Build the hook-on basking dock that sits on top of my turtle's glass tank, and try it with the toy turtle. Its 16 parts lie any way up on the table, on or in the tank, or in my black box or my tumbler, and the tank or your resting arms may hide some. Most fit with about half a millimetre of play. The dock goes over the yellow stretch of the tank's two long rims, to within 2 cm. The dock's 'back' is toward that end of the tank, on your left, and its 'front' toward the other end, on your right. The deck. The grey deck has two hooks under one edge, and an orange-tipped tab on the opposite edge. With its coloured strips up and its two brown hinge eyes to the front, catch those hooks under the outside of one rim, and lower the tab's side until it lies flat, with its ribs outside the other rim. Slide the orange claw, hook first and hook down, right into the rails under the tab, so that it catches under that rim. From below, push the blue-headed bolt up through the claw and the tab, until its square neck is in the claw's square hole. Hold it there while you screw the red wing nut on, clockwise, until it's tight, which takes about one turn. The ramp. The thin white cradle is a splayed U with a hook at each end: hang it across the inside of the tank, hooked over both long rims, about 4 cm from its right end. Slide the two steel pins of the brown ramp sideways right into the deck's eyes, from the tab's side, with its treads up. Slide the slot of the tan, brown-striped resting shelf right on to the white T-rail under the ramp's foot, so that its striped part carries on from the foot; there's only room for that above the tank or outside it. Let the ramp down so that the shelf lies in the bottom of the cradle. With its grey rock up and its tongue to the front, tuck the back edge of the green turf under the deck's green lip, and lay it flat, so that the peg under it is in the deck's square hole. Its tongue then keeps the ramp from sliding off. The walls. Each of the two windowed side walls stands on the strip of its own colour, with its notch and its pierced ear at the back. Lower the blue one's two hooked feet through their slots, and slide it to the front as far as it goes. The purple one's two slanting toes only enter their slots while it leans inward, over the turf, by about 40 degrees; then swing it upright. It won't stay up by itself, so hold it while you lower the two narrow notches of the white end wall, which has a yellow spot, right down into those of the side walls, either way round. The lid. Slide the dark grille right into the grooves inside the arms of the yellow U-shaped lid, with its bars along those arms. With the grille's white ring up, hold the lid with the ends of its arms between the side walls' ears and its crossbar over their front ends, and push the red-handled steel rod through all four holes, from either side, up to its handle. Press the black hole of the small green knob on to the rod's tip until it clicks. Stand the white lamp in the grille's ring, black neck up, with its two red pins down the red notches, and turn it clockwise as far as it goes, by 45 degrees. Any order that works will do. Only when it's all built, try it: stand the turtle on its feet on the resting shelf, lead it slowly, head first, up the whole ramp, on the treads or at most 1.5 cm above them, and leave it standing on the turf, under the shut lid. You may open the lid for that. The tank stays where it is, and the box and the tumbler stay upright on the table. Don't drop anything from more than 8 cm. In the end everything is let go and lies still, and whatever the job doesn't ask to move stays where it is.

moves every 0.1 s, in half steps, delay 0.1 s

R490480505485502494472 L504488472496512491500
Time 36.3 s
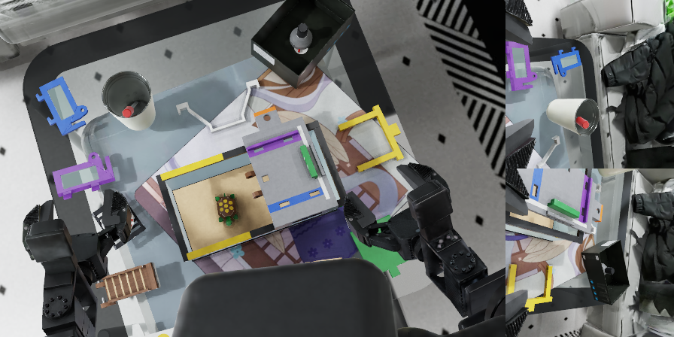C578 R547753300463560571588499547083e601682185 L431746294486554583598498518082e460702159

R480458511470504489472 L507478446495526482500
R467424528472504490475e469610599 L495472432493528481500e430458446
R468422530470506487486e421648650 L494474429493526481500e429454450
R469450526482500489500e446612636 L495472430493528481500
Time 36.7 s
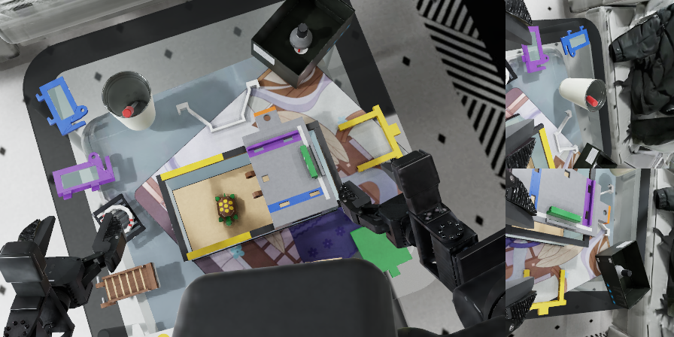C578 R544747301471578556590502543055e598693196 L435740283512557581598482497082e452697153

R480436525489502495500e509570648 L494486457495516490500
R500450527490502493500 L487496486
R508450521475508486500e613492712 L505488470496512491500
R501430525461510482500e678420796 L508476444495526482500
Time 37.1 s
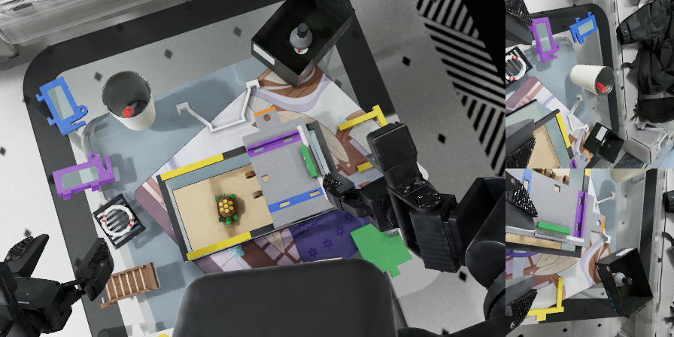C578 R536741303471581552589502546054e599702220 L436737275526558577596474487082e444691148

R508420521445514474500e702328870 L497472432493528481500
R532426511428522460500e666270894 L493474431491526481500
R566444509416528444500e608238873 L495476430491528481500
R596462513413536429500e549224825 L497476430493528481500
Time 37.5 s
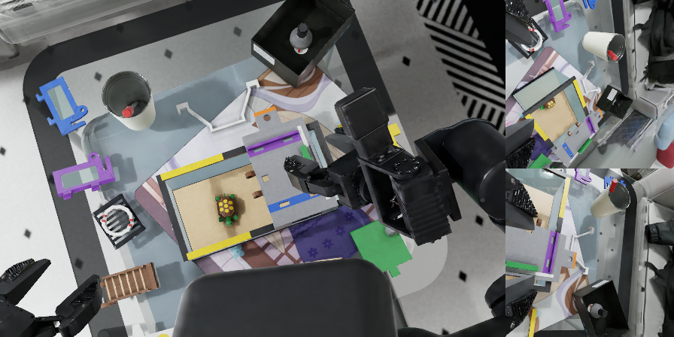C578 R517726304459583537583517554054e613691255 L437731261551555566585459468082e436683145

R608466531421542421500e499228760 L499474433493528481500
R587486530440546428500e469282691 L497486462495514488500
R557502525455548439500e450334642 L493498490
R528514517470542452500e442386600
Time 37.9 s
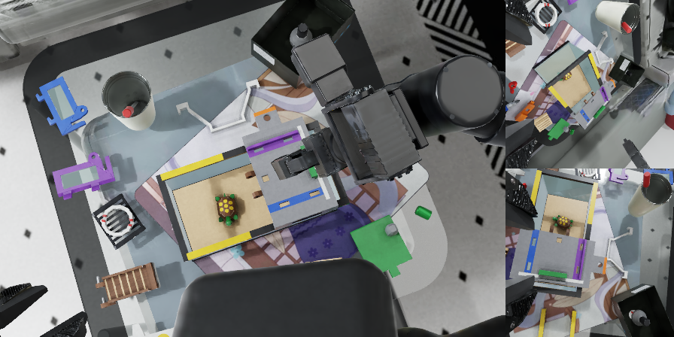C578 R520723302485598510591510541054e612669289 L437728253563552557577450460082e430678143

R499532504490528470500e444444563
R470544489507510492500
R458550467506504502500
R470532473
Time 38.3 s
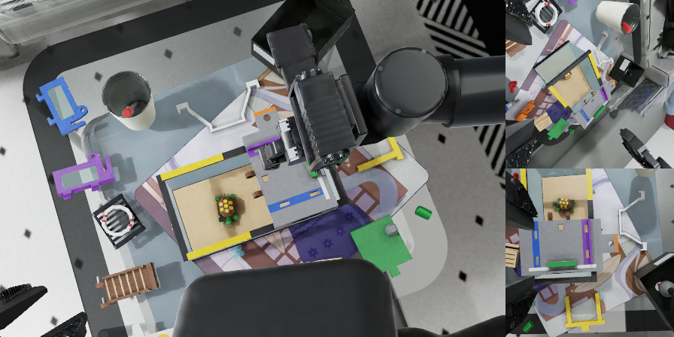C578 R515731301498600510596499527054e602660300 L437728253563552557577450460082e430678143

R472532473502502501500e468500516
R461540476508504502500e456502521
R456546464508502500500
R474530474
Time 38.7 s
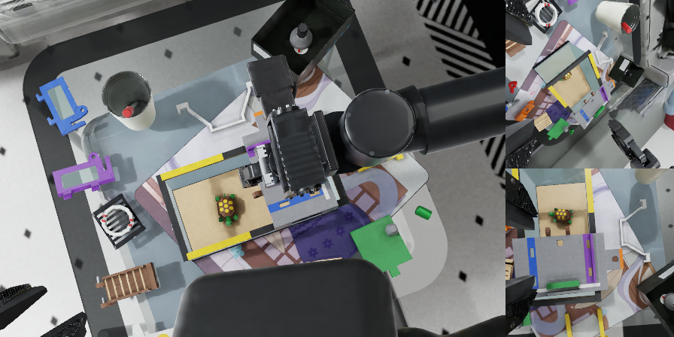C578 R508738296497599514597499524054e595664302 L437728253563552558577450460082e430678143

R474532474502502501500
R464542479508506502500e447512511
R458552465506506500500e432514513
R476532483505502497500
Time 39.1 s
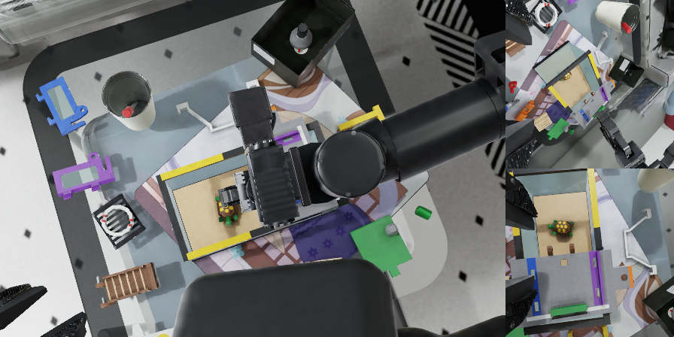C578 R500746291496598518598500521054e585669303 L437728253563552558577450460082e430678143

R476532483504502499500
R464542479508506502500
R459552463506504502500e425520499
R478534477e443494508
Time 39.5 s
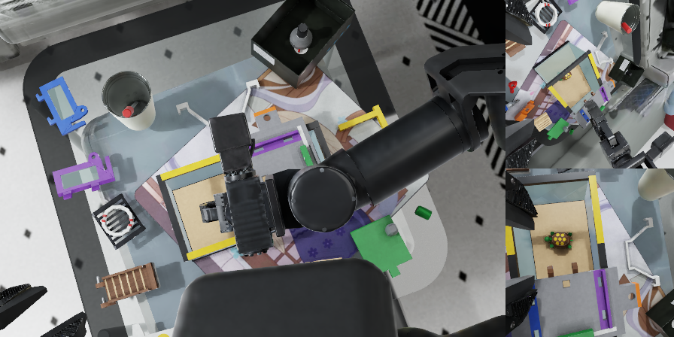C578 R493754286495598522598501519054e575673303 L437728253563552558577450460082e430678143

R484538497505502497500
R478556504506504500500
R481556494
R494556505e476508495
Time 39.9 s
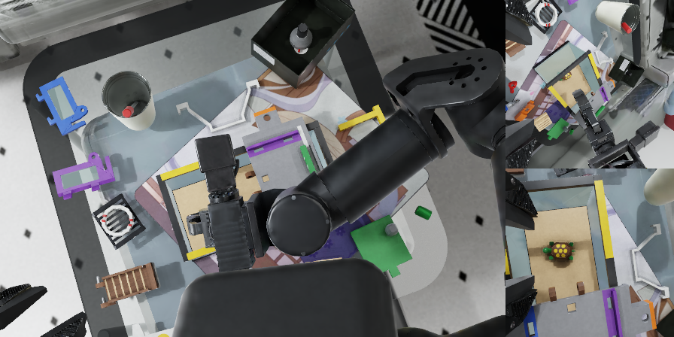C578 R489763285496597525598500518054e566675302 L437728253563552558577450460082e430678143

R498554514e482502499
R503548520
R501528511
R501526504
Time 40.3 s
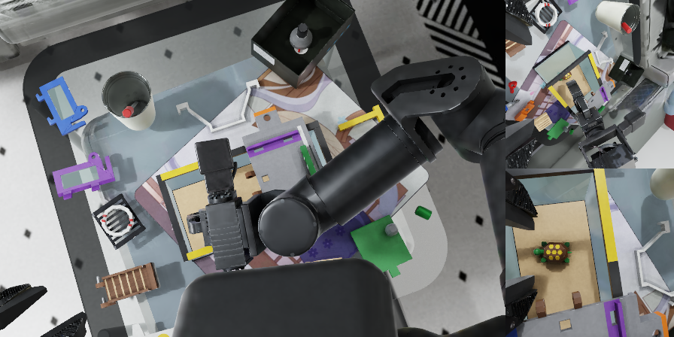C578 R488772287496597525598500517054e563677301 L437728253563552558577450460082e430678143

R498526506
R503528505
R501522504
R501518502
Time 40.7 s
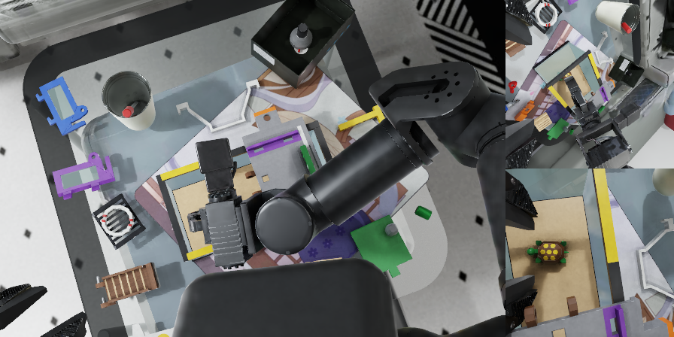C578 R488776288496597525598500517054e563678300 L437728253563552558577450460082e430678143

R501516502
R499516502
R499516502
R499514502
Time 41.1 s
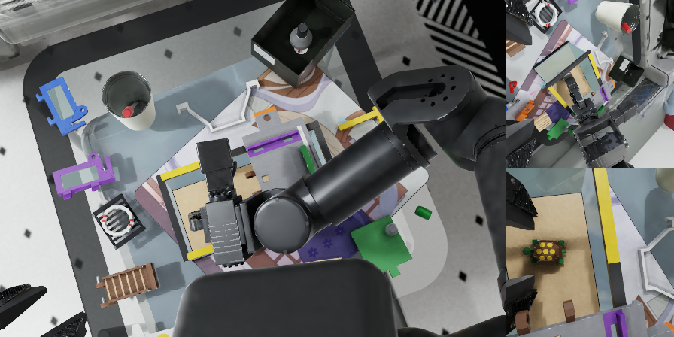C578 R488779289496597525598500517054e562679300 L437728253563552558577450460082e430678143

R502508501
hold
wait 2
R498522506500502500500
R495542511
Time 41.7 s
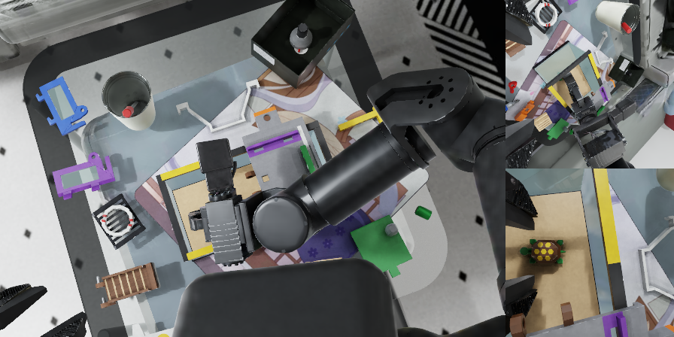C578 R487782290496597525599500517054e562680299 L437728253563552558577450460082e430678143

R499540510
R502528509
R500522508e504518487
R500522506e506520485
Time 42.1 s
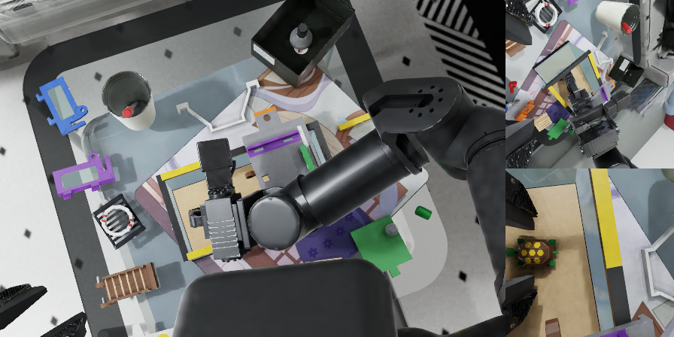C578 R487788291496597525599500517054e560683297 L437728253563552558577450460082e430678143

R501514504
R501504504
R498498501501502502460
R498498501501502502460
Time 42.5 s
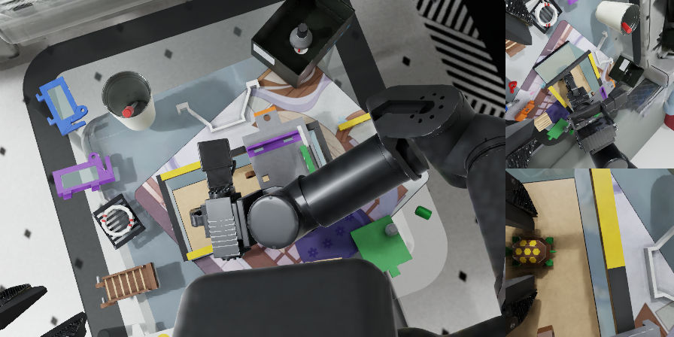C578 R487790292496597525599500516047e561684296 L437728253563552558577450460082e430678143

R498500499500500500460
R498500499500500500468
R498500499500500500468
R500500500500500500468
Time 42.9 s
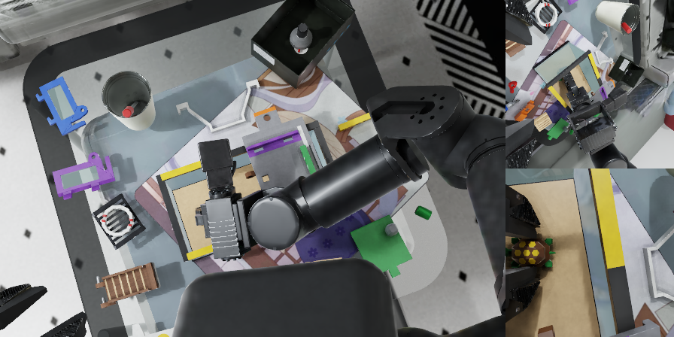C578 R487790292496597525599500516033e561684296 L437728253563552558577450460082e430678143

R501482498
R500464494
R496454493
R495454494
R497472497
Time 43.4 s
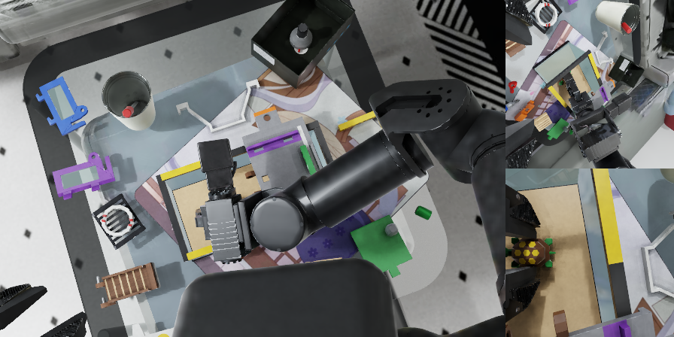C578 R488783290497597525599499516033e563683297 L437728253563552558577450460082e430678143

R496488501
R498496501
R499496504
R499496504
R499498502
R498498501
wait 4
R499462496
R501424488
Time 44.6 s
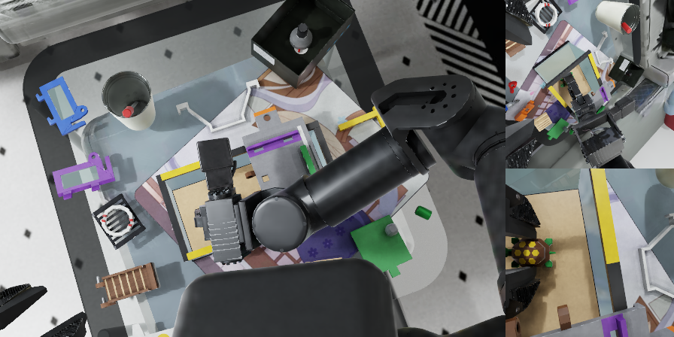C578 R488779290497597525599499516033e564681299 L437728253563552558577450460082e430678143

R496406484
R497408482
R521420485499502502490
R544430486
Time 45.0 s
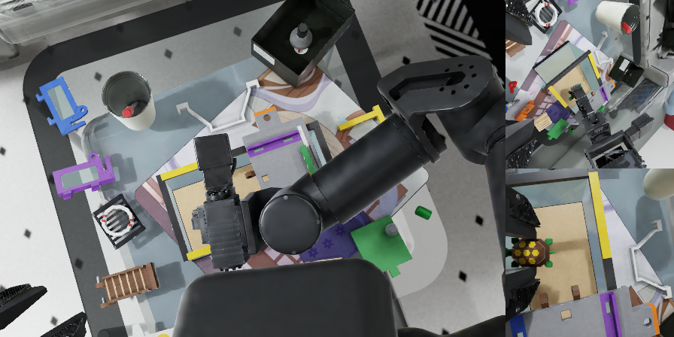C578 R490761287497597525599500515033e567675302 L437728253563552558577450460082e430678143

R562454487500504500490e542462519
R564472487499506502490e541462516
R572480490498506499490
R544488492
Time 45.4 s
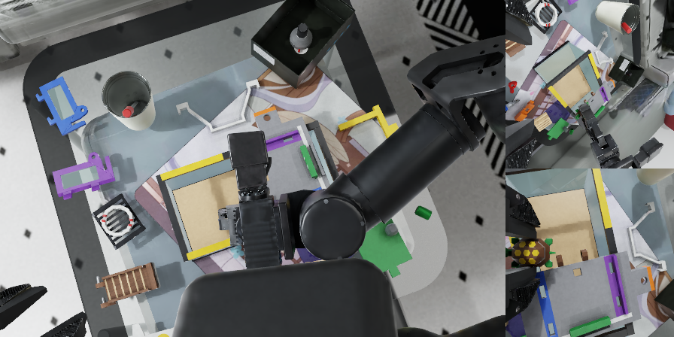C578 R503754285497597525599500510033e576669305 L437728253563552558577450460082e430678143

R544488492500502500490
R558484494500504500490e533466508
R574484490499506498490e540458507
R543486494
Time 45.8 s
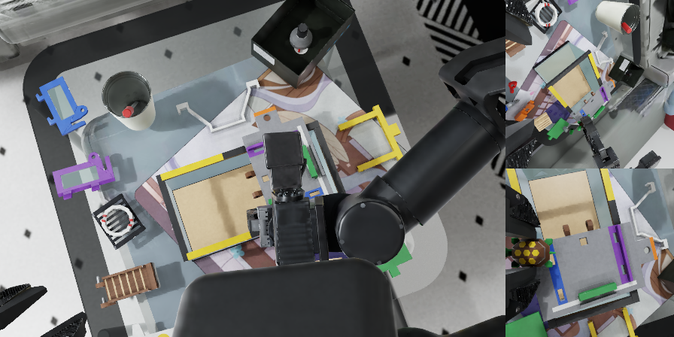C578 R514751284498597526600500507033e585664305 L437728253563552558577450460082e430678143

R546488493500504500490
R560484495500506500490
R574484488499508498490e552464494
R542488491e518466503
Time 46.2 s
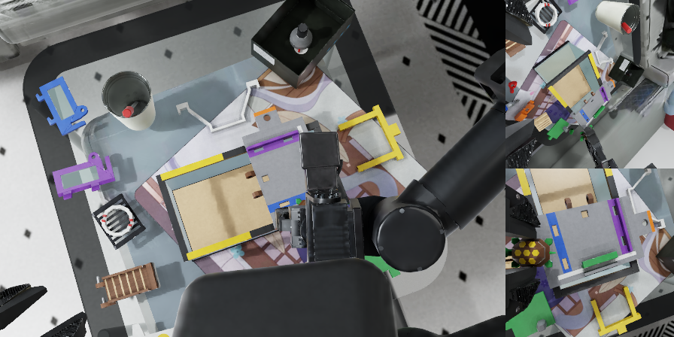C578 R525748283500597526600500503033e594660304 L437728253563552558577450460082e430678143

R545490495498502499490
R561490497498506499490
R576492495499508498490
R543494494
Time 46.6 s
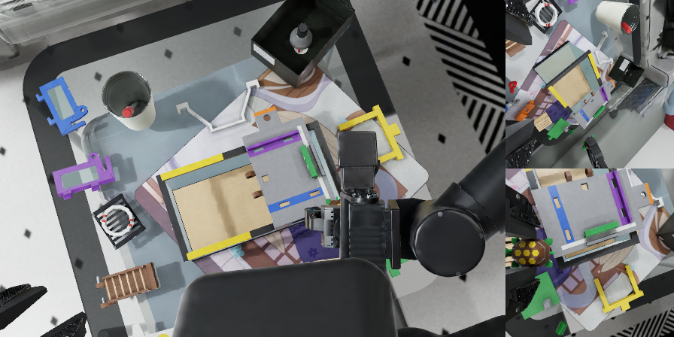C578 R536746283501597526600499499033e603654301 L437728253563552558577450460082e430678143

R539514503498504499490
R547530516500506500490e545482476
R565538521501510498490e549484468
R553546526501508498490
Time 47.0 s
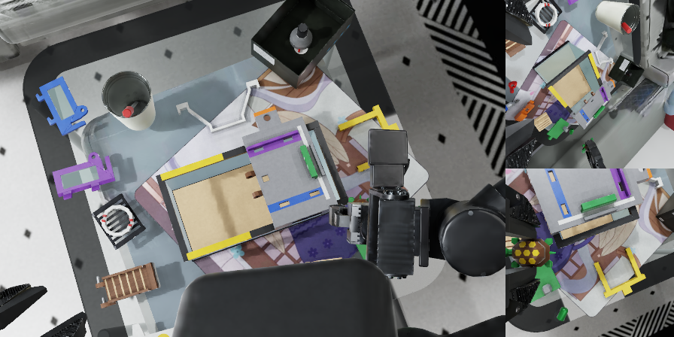C578 R545750285501597525600500495033e612651296 L437728253563552558577450460082e430678143

R544556529501508498490
R540560533501508498490
R528538517
R528538517501504496490
